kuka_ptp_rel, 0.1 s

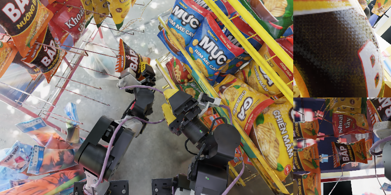R joints -17 37 41 -11 -55 85, 248 -84 890, 79 61 -7, -7 -3 -100, 94. L joints -31 111 43 64 -40 -39, 451 1 701, 99 15 -6, 16 -79 59, 66. Camera 68 -12 1427, 34 -3 -94, -4 -100 2

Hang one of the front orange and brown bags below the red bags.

L: PTP_REL {A1 0.70, A2 0.62, A3 0.19, A4 0.46, A5 0.62, A6 0.06}
L: GRIP(62.7)
